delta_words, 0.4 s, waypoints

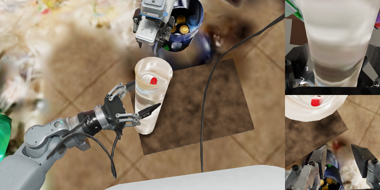R 16 840 326, -10 96 -27, -96 -2 26, 40. L 23 864 214, 90 -11 42, -36 32 87, 75. Camera 1202, 0 97 23, 100 0 0

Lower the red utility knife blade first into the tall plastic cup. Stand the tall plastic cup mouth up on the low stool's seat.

R right 2 up 3 away 9 tipaway 0 open 1 L right 47 down 8 away 28 tipaway 20 ccw 2 tipright 4 close 41
